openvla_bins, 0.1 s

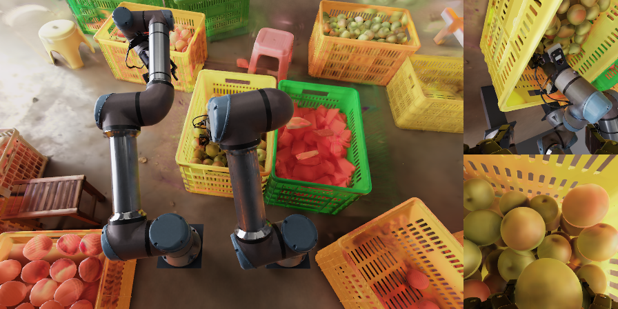R -101 -26 1315, -12 62 78, -99 -6 -10, 72. L -274 -297 1104, 54 83 9, 83 -52 -19, 87. Camera 1305, 2 -51 -86

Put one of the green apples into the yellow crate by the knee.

136 118 116 127 131 131 93 128 128 128 128 128 128 255
